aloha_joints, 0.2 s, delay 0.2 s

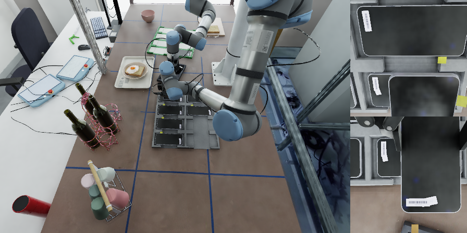R joints 24 -20 62 -89 106 -17, 421 147 98, -1 -1 -100, 100 -1 -1, 12. L joints -43 -105 -95 -131 -127 -159, 443 278 87, 0 -35 -94, 100 -1 0, 76. Camera 369 1127 995, 3 -58 -82, -100 -4 -1
[-0.746, -1.830, -1.656, -2.278, -2.222, -2.771, 0.87, 0.423, -0.358, 1.076, -1.560, 1.852, -0.288, 0.13]

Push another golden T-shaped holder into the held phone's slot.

[-0.747, -1.830, -1.656, -2.278, -2.223, -2.770, 0.41, 0.421, -0.342, 1.054, -1.552, 1.850, -0.287, 0.13]
